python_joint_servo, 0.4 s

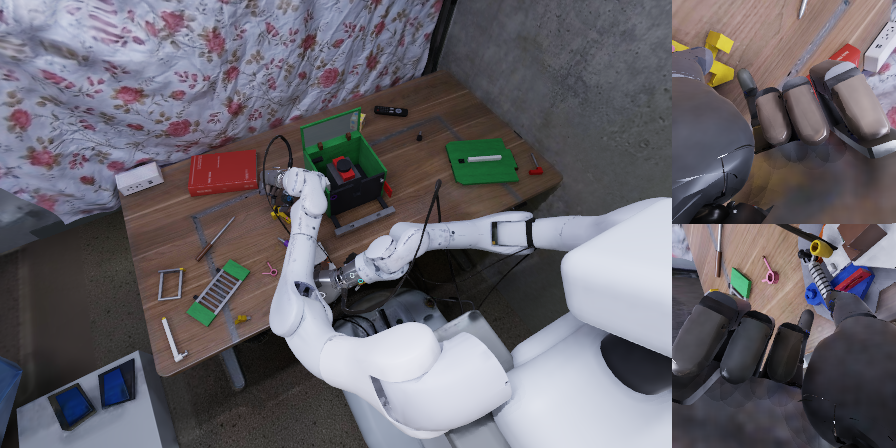R joints -26 -10 -69 -105 -104 41 35, 362 247 56, 74 2 -68, 1 -100 -2, 19, tips -60 -147 230, -60 -175 228, -25 -142 141, -5 -144 132, 11 -151 128. L joints 19 28 45 -82 81 14 -57, 658 243 59, -16 47 -87, 95 30 -1, 27, tips -70 146 215, -70 183 219, -35 149 126, -22 154 116, -3 163 109. Camera 30 341 963, 46 -23 -86, -45 -89 0
right.servo_j([-0.451, -0.182, -1.201, -1.836, -1.812, 0.711, 0.612])
right.gripper.move(0.019)
right.move_thumb(-0.060, -0.147, 0.230)
right.move_index(-0.060, -0.175, 0.228)
right.move_middle(-0.025, -0.142, 0.141)
right.move_ring(-0.005, -0.144, 0.132)
right.move_little(0.011, -0.151, 0.128)
left.servo_j([0.339, 0.490, 0.789, -1.424, 1.413, 0.244, -0.989])
left.gripper.move(0.027)
left.move_thumb(-0.070, 0.146, 0.215)
left.move_index(-0.070, 0.183, 0.219)
left.move_middle(-0.035, 0.149, 0.126)
left.move_ring(-0.022, 0.154, 0.116)
left.move_little(-0.003, 0.163, 0.109)

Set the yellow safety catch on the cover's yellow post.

right.gripper.move(0.021)
left.servo_j([0.358, 0.495, 0.791, -1.416, 1.424, 0.267, -0.960])
left.gripper.move(0.029)
